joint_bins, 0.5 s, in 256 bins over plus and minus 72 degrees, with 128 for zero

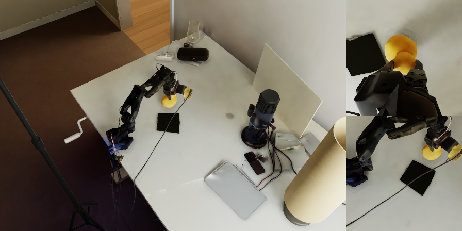R joints -13 38 -42 89 32, 268 59 68, 7 0 -100, 75 66 6, 32. Camera -221 -714 1097, 33 51 -79, 84 -54 1

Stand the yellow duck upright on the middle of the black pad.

128 129 125 130 128 0
